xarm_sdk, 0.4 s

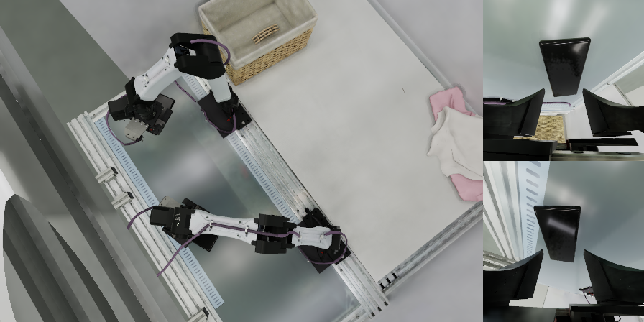R -364 -9 41, -17 0 -99, 91 38 -16, 80. L -240 435 41, -6 13 -99, -46 87 14, 80. Camera -190 -40 1043, 9 13 -99, 81 -58 0
right.set_servo_cartesian([-363.8, -9.2, 41.0, -170.9, -3.9, 112.3])
right.set_gripper_position(850)
left.set_servo_cartesian([-240.0, 434.8, 41.3, 172.0, 0.3, -152.1])
left.set_gripper_position(849)

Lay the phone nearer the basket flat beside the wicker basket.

right.set_servo_cartesian([-362.8, -11.8, 40.1, -172.1, -3.6, 113.8])
left.set_servo_cartesian([-239.4, 431.7, 41.5, 173.1, 0.1, -151.2])
left.set_gripper_position(850)
